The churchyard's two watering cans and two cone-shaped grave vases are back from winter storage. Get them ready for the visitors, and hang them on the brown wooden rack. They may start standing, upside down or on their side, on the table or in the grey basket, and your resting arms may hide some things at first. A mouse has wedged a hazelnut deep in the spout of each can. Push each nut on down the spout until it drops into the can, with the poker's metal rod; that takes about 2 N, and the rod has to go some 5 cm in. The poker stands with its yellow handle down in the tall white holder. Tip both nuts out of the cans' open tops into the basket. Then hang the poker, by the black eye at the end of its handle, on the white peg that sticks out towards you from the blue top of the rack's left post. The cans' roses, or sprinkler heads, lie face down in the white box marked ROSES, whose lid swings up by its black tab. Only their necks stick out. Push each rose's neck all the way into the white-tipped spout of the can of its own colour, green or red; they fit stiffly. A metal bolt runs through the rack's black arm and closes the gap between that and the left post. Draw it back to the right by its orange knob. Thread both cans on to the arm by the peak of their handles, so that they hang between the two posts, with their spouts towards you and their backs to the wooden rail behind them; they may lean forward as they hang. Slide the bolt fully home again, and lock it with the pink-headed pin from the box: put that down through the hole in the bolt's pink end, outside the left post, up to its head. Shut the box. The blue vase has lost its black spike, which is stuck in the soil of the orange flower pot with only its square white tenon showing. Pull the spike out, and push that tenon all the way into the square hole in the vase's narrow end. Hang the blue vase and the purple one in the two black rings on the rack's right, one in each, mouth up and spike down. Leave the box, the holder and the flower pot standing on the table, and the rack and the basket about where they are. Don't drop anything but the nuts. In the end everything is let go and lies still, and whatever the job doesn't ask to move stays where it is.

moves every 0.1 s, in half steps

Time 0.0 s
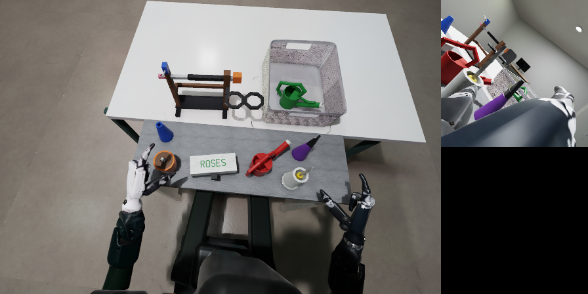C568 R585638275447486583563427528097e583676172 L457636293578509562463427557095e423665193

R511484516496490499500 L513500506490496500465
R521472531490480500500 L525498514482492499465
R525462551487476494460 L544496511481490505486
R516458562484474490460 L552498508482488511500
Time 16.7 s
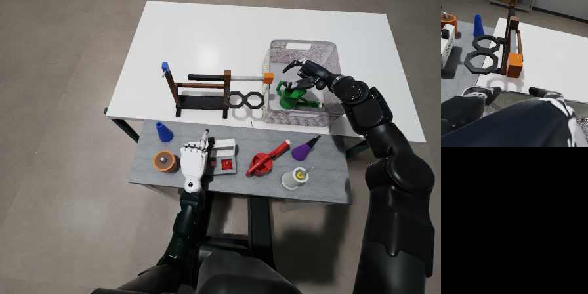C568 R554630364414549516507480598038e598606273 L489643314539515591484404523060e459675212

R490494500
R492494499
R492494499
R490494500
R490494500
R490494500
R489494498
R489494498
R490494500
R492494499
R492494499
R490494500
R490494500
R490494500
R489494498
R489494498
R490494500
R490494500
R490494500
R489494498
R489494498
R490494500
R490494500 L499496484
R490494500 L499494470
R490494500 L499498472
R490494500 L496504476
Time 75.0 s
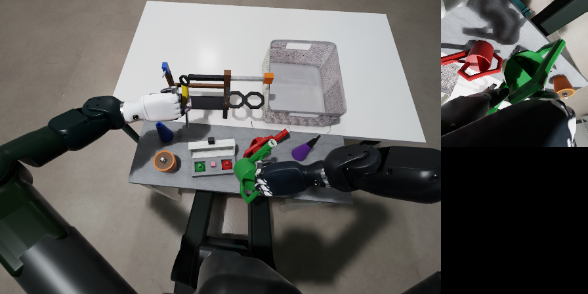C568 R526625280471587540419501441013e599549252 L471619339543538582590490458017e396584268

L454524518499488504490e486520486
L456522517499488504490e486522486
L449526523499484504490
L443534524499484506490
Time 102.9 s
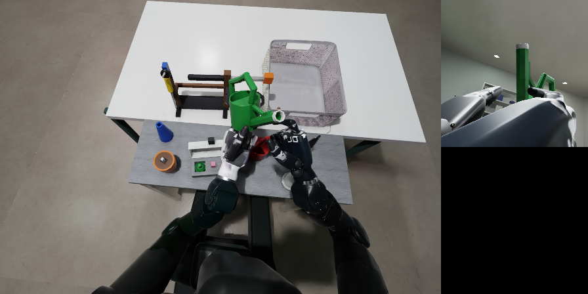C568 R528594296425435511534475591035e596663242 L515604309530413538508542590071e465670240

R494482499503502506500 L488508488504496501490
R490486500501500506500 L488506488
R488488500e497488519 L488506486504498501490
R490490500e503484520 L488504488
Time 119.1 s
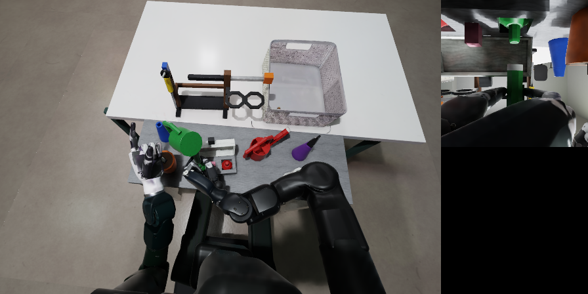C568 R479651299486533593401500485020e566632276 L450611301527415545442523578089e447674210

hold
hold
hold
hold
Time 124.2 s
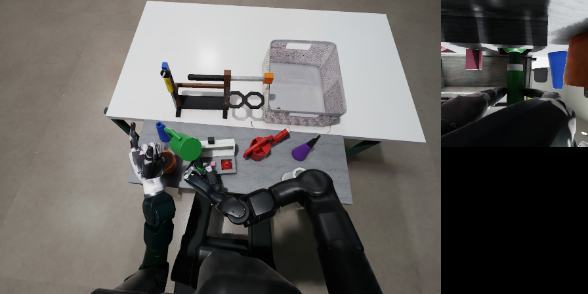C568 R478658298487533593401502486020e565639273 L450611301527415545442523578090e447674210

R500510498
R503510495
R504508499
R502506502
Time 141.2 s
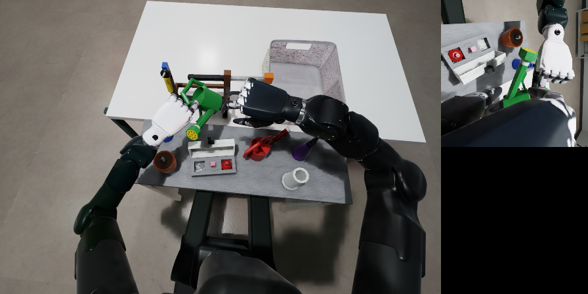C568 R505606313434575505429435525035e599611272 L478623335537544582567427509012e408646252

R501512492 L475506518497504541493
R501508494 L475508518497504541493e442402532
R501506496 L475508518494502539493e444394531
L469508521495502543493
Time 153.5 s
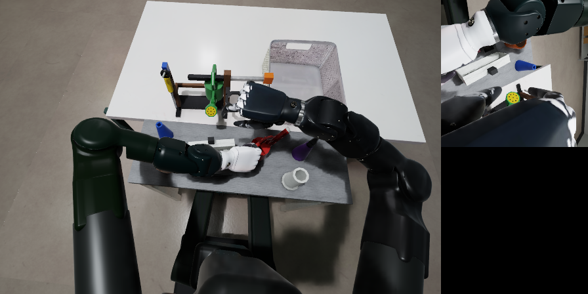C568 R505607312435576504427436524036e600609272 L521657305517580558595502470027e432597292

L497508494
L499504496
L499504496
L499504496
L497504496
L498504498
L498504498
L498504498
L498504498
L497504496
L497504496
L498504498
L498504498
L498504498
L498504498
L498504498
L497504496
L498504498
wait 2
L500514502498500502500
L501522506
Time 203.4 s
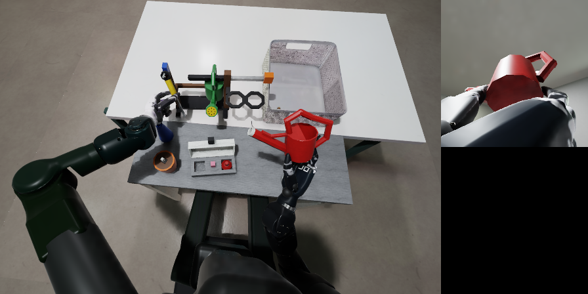C568 R550616293479420556587511549069e559683210 L461640356576511564441551562025e401607272

L488500488
L476498478
L463498470
L452500465
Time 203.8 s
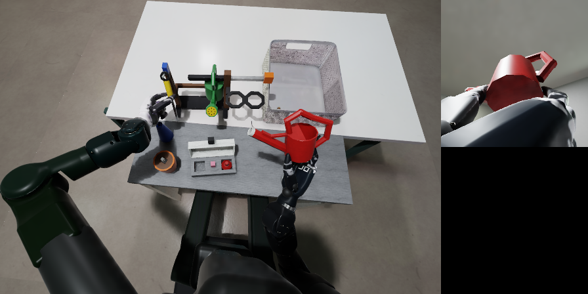C568 R550616293479420556587511549069e559683210 L458638353577511563441551563025e398606269

R506490497503506491490 L466502475
R511480492505512481490 L480504489
R514472488507518470490 L495504497
R516470489509520466490 L502504498
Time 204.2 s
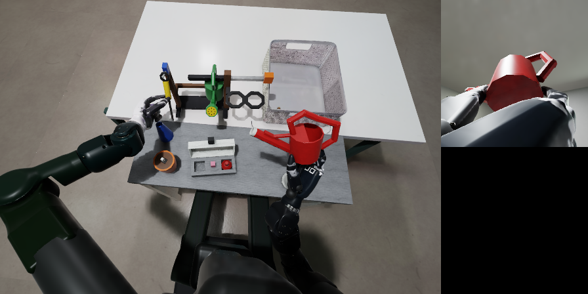C568 R552611290473420553591497541069e562683211 L453638350576511564440550562025e394604265

R519470491508520464490 L502504498
R519470491508520462490
R517474491508522462490
R517476491508522464490
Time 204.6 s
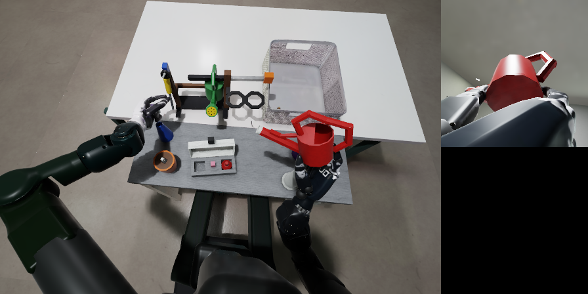C568 R555605287462423552592472526069e571682214 L453638350576511564440551562025e394604265

R515478493508522464490
R515478493510522464490
R513478496511522466490e538490508
R513480496511524466490e534490509
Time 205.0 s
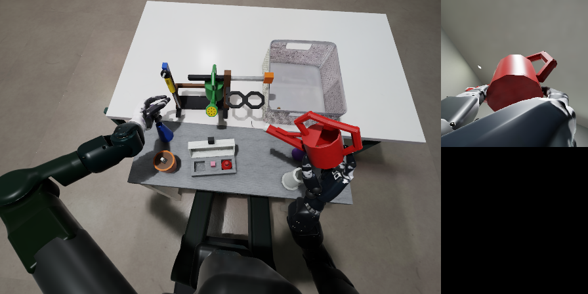C568 R557600285453428552587452512069e578680216 L453638350576511564440551562025e394604265

R513480496511524468490
R512482496513524467490
R508480497513524467490
R506480497513524467490
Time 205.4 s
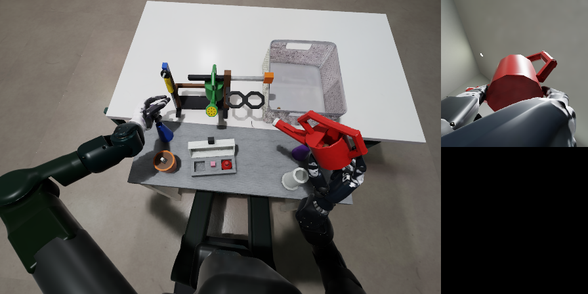C568 R559596283446435554573432490069e586677218 L453638350576511564440551562025e394604265

R506480497515524469490
R506480499515524469490
R502480500515524469490
R500478498517524469490
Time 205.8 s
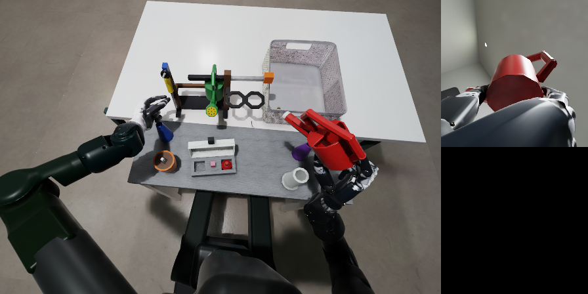C568 R559591281442440556554421472069e593674221 L453638350576511564440551562025e394604265

R498478502517524471490e524482520
R497478505517524471490e522482523
R490478502517522471490
R488478502519522470490
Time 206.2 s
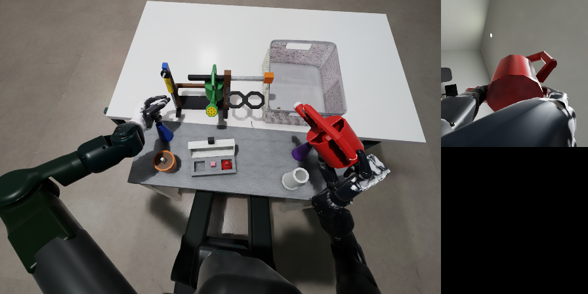C568 R557588282441445559532417454069e598670225 L453638350576511564440551562026e394604265

R487476504519524470490
R485476509519524470490
R484476511518522473490
R486478510516520477490
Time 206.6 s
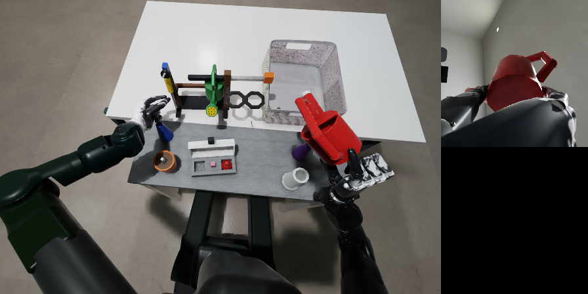C568 R553584282440449561507420441069e602666230 L453638350576511564440551562026e394604265

R491482510514516484490 Le501490504
R493486509510512488490 Le501490504
R494490511508512489490
R494490511508512489490 L500494502
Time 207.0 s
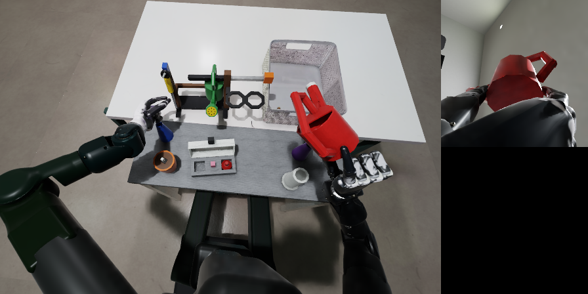C568 R551582283440450562496424435069e603663234 L454639349576511564441551562026e395604266

R494490511506510489490 L500496502
R493490509507510491490 L498498500
R497492507505506495490e498496511
R503496506
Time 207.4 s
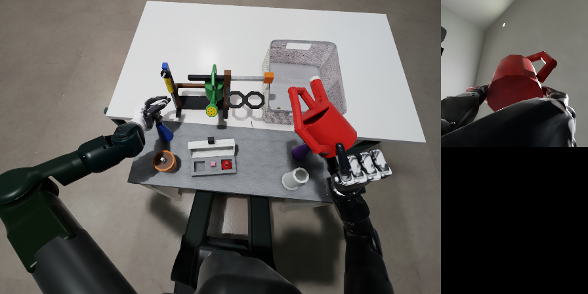C568 R549580284440451563488427432069e604661236 L454639350576511564441551562026e395603266

R503500504
hold
R487494510508510489490
R475486518515520477490
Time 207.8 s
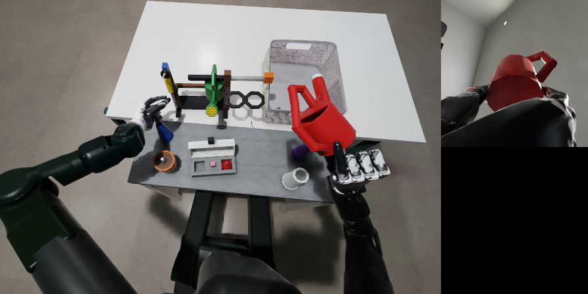C568 R548579286441451565481431431069e604660238 L453639350576511564441551562026e394603266

R468480526517522471490
R468478526519522470490
R467480532519522470490
R465480532517522469490
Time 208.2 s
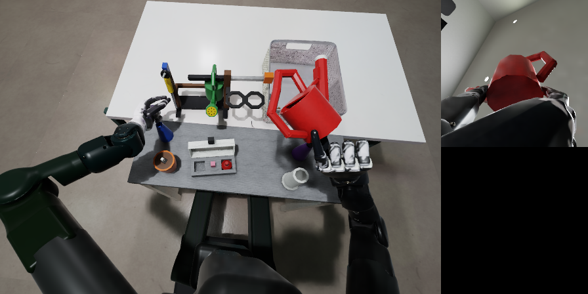C568 R542577290442454568460444428069e606654245 L453639350576511564441551562026e394603265

R464484538515522469490
R466484540517522469490
R469488546515524469490
R474488549516524471490
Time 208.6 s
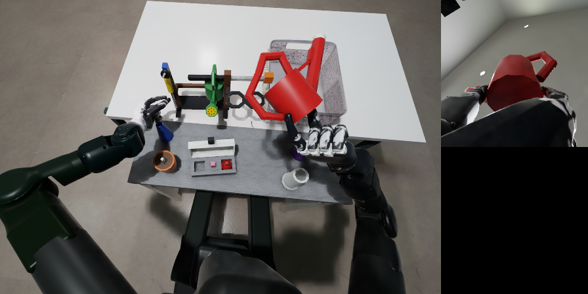C568 R534575299445459573436465432069e607644253 L453639350576511564441551562026e394603265

R480494552516526471490
R483498556514526471490
R492504560512528472490
R500506563512528472490
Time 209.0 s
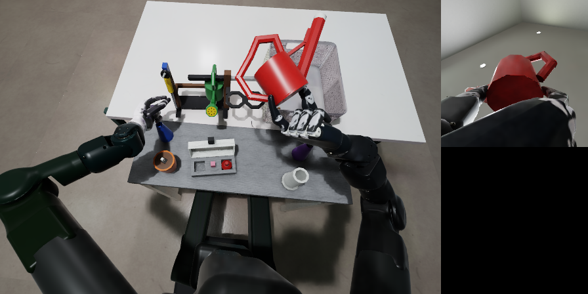C568 R531576309451462578419486443069e608636258 L453639350576511564441551562026e394603265

R513514567510530474490
R521520567508532474490
R533528564506532477490
R542532560505530481490
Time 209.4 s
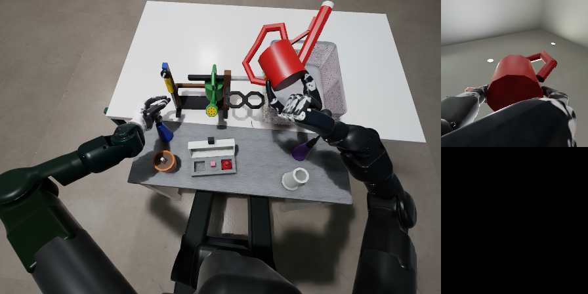C568 R533580320460464584409502458069e609632259 L453639350576511564441551562026e394603265

R541528550502524486490
R546530543502522489490e520490487
R552534542502522489490
R560534543505524491490
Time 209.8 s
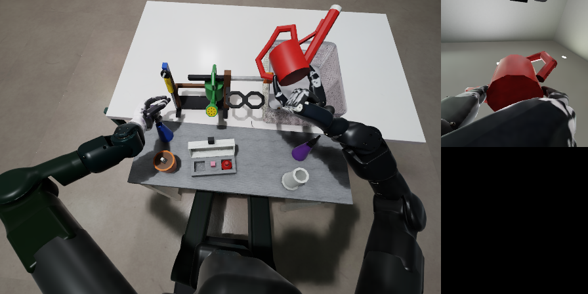C568 R542589331472468590404514475069e613630257 L453639350576511564441551562026e394603265

R545518527505516495490
R542522523504514497490
R551528526505516495490
R560536533503520495490
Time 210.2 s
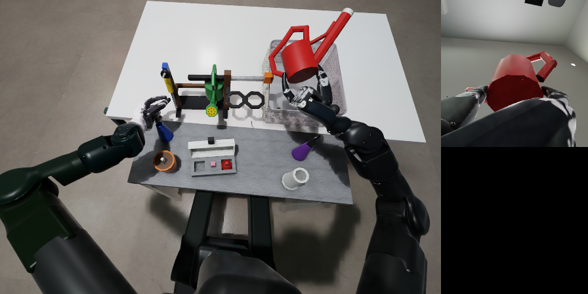C568 R550595336480468593403519486069e615631254 L453639350576511564441551562026e394603265

R546526523502514498490
R544526519502514498490e518494485
R552528520504516497490e520492485
R563536526501518496490
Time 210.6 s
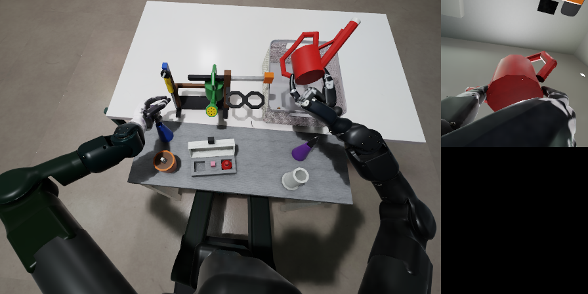C568 R559602341489470595402522496069e617631252 L453639350576511564441551562026e394603265

R548522519502514498490
R543526517500514498490
R548532519500514500490
R558540523498518500490
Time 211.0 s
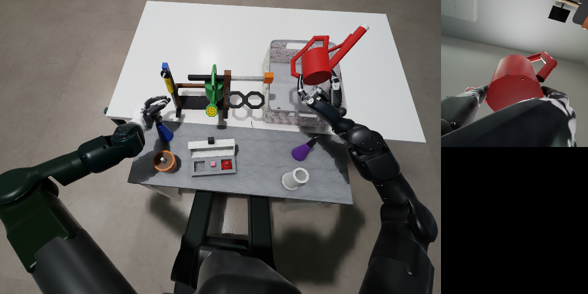C568 R567609346498472596403524505069e618632250 L453639350576511564441551562026e394603266

R545530515500514500490e511498490 Le501490504
R539524514494512501490e513488494 Le501490504
R537516516490510500490
R540510520490510500490 L502496502
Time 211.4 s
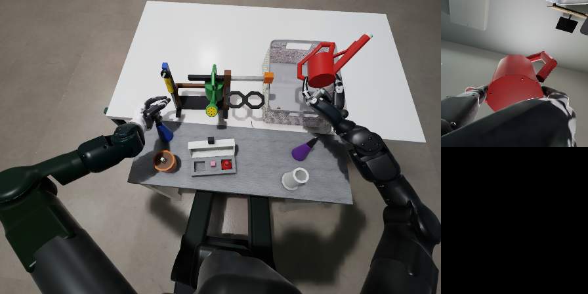C568 R574614349505477597404524511069e620631249 L453639350576511564441551562026e395602266

R533512517492510499490
R519502515480506501490
R511494516466502504490
R507474515464500502490e513428520
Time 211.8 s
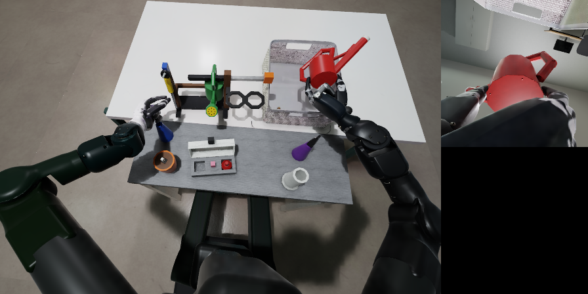C568 R577618352509494599404524510069e620628250 L453639350576511564441551562026e395602266

R504464513470500501490e511422520
R506466511482502499490
R508468513482502499490
R508480513474502500490
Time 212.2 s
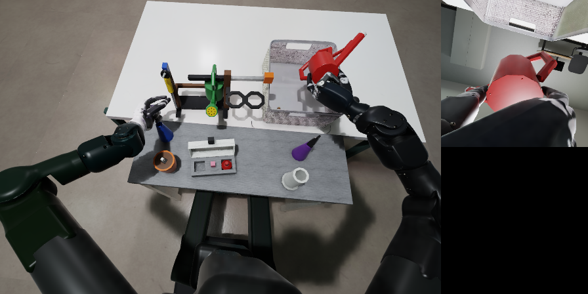C568 R577615354508517598403525504069e621616254 L453639350576511564441551562026e395602266

R508478511484502501490e502438512
R506474511488502502490e502436510
R508472513488502500490
R510470511494502501490
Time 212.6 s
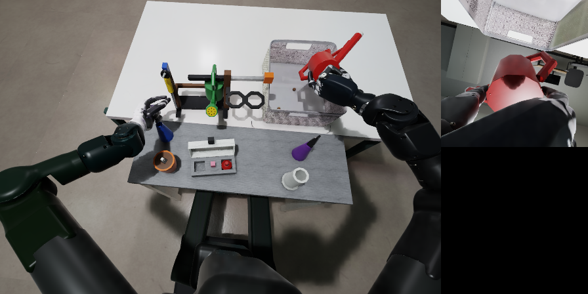C568 R577613355508528596403524501069e621607256 L453639350576511564441551562026e395602266

R505478505
R502494502
hold
R504500501
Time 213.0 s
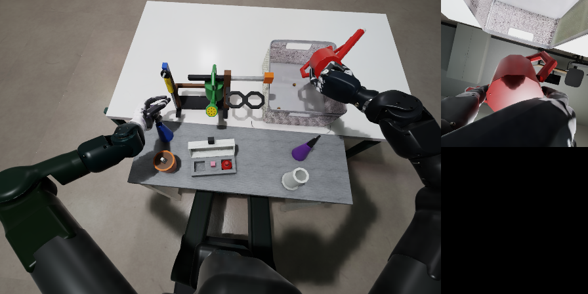C568 R577612356508528596403524501069e621605257 L453639350576511564441551562026e395602266

R504500501
hold
hold
R489478492493500505490
R475458482487500510490
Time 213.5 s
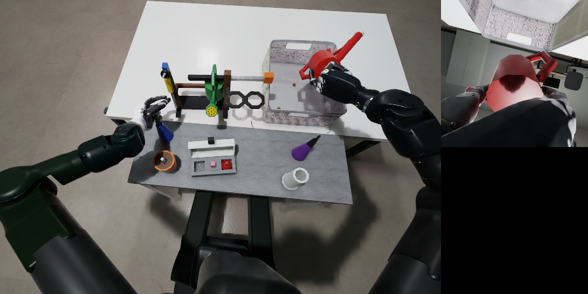C568 R576612354508534594402521500069e620603257 L453639350576511564441551562026e395602266

R457446473485500519490
R449452464481498519490
R469468475487500510490
R469470475487500510490
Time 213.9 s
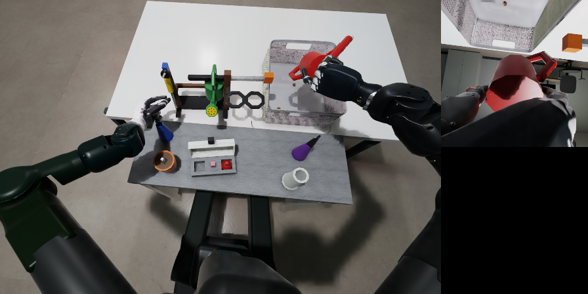C568 R567605348501547589400507498069e621593256 L453639350576511564441551562026e395602266

R456478465479500520490e497446494
R467482475486500510490
R466474477490500512490
R454476469481502521490
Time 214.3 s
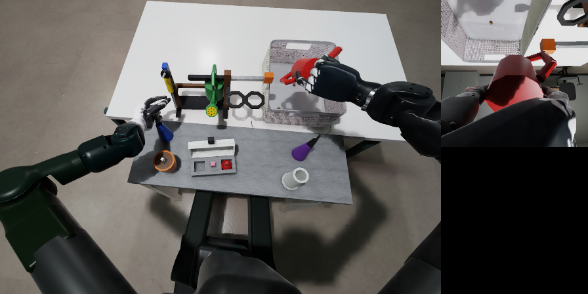C568 R560603343495559581400493498069e620586256 L453639350576511564441551562026e395602266

R463486474486498514490e495464497
R461488474486498512490e491462497
R455482471481502521490
R465476482493502517490
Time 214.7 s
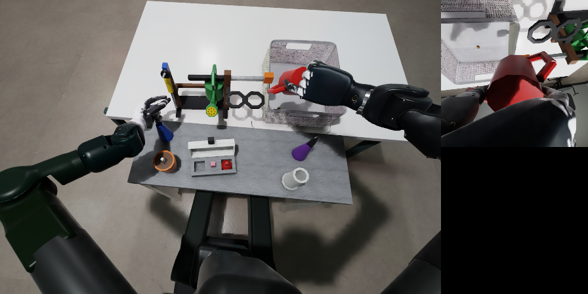C568 R551603336487570570402483499069e619581256 L453639350576511564441551562026e395602266

R463482482491500518490
R451490472480502524490e488470500
R463490482487502518490e488462498
R460488480490500514490
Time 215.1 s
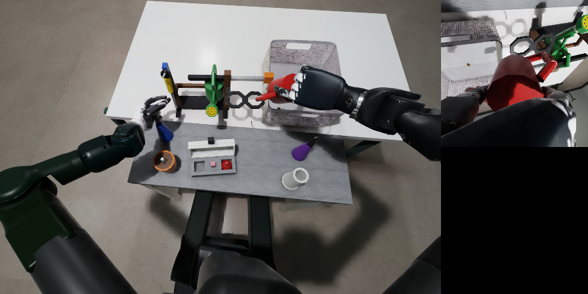C568 R545604330479576562404472501069e617578256 L453639350576511564441551562026e395602266

R449486474482502523490
R462492480488502516490
R460498480488502516490
R451504474480504524490e489496508
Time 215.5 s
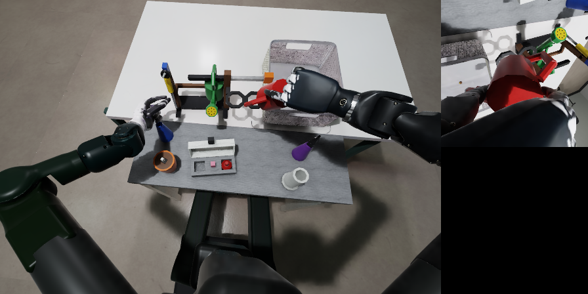C568 R536603324468580551409459507069e616577257 L453639350576511564441551562026e395602266

R463504482485502519490e491492506
R460506478486500516490
R451504474480502524490
R462506480485502517490
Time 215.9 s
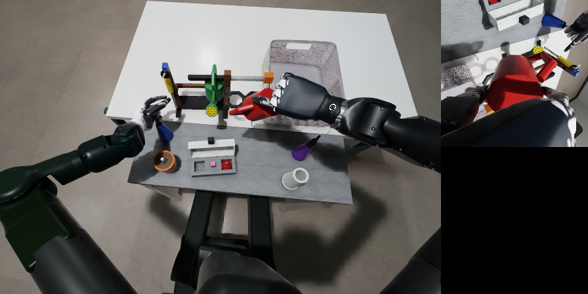C568 R527604318457581539415449511069e614577258 L453639350576511564441551562026e395602266

R460516480483502517490
R453516473478504524490
R462514480485502517490
R460518476483500517490
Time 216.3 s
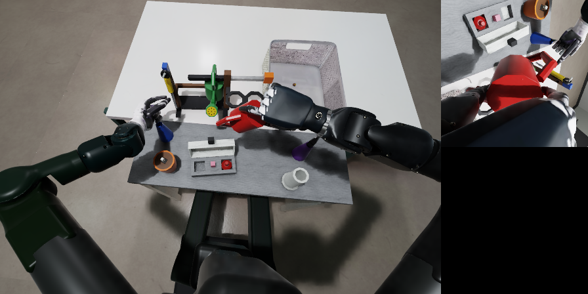C568 R520607313448580529421442519069e613581261 L453639350576511564441551562026e395602266

R451520476476504524490
R460516480483502519490
R459526474483502517490
R453526473478504524490
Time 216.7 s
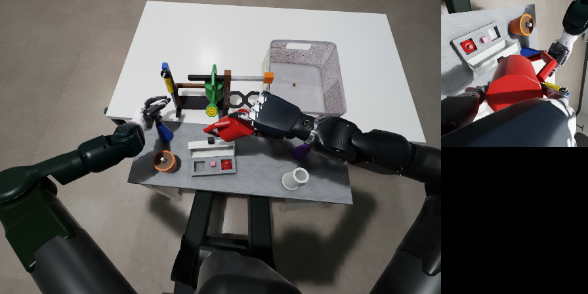C568 R512609308437576519429435527069e610586264 L453639350576511564441551562026e395602266

R462520478483502519490
R462528478482500515490
R462526480481504517490
R467522483484504515490
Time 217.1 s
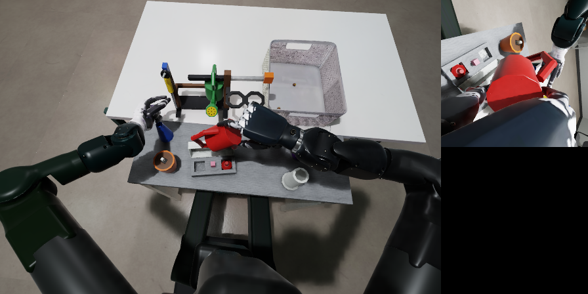C568 R504614303429570509437431535069e608593268 L453639350576511564441551562026e395602266

R473526484487502510490
R480524491489502510490
R485522492491502510490
R489520498493504507490
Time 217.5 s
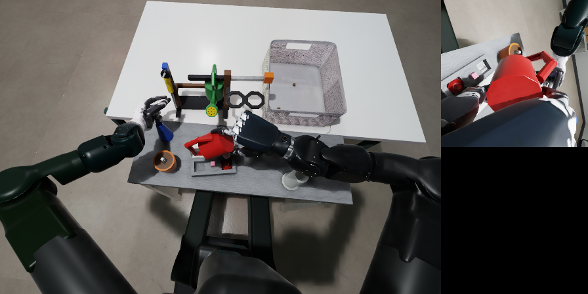C568 R501617300425566504440430538069e606599269 L453639350576511564441551562026e395602266

R494518501494504503490
R497518505
R499516506
R499518506
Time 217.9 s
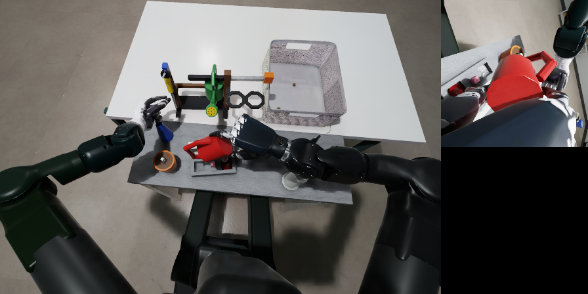C568 R500620299424565502441430540069e605601270 L453639350576511564441551562026e395602266

R499518506
R501514506500504502490
R501508508
R501504508
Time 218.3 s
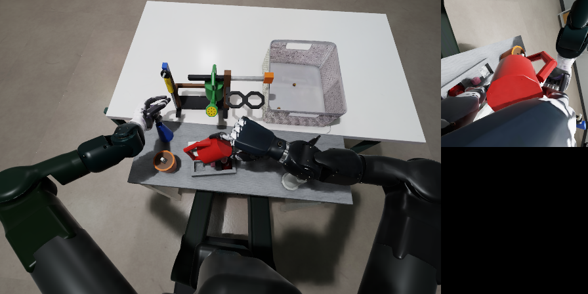C568 R499622299424565502441430541069e605603270 L453639350576511564441551562026e395602266

R501502508
R502500510
R502500510
R501500508
R501500508
R501502508
R501500508
R501500508
R503502508
R503500508
R502500510
R502500510
R501500508
R503500508
R501500508
R501500508
R501502508
R501500508
R503500508
R503500508
R501502508
R501502508
R503500508
R506510509502506498490
R508516509501508496490
